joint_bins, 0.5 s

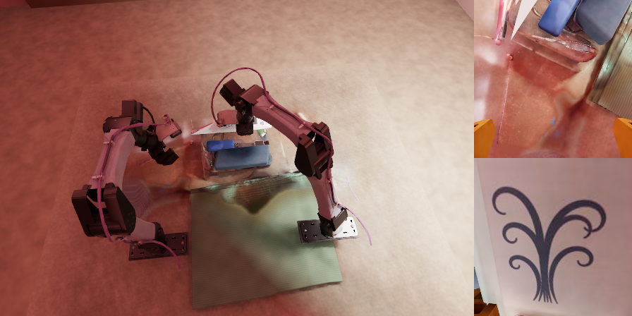R joints 38 126 119 -67 12 -54, 409 -39 139, 35 0 -94, 94 0 35, 56. L joints 0 86 74 -63 24 57, 311 241 170, 23 -41 -88, -87 -49 0, 91. Camera -161 27 948, 46 -3 -89, -9 -100 -2

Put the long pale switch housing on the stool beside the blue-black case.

128 129 128 127 128 128 97 128 128 128 128 128 128 252
